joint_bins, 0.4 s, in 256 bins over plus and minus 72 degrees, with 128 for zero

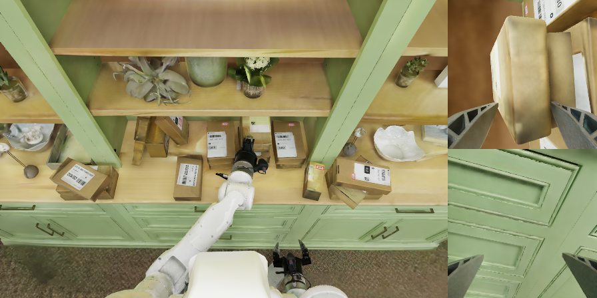R joints -131 -66 74 -90 6 -16 -24, 301 -267 -145, 90 -8 -42, 3 -97 25, 87. L joints 64 -93 -48 -93 89 30 -50, 608 -89 175, 91 -21 -37, -36 8 -93, 56. Camera -3 3 1085, 54 0 -84, -1 -100 -1

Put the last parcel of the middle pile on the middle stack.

128 128 128 128 128 128 128 255 134 132 131 117 132 130 124 168
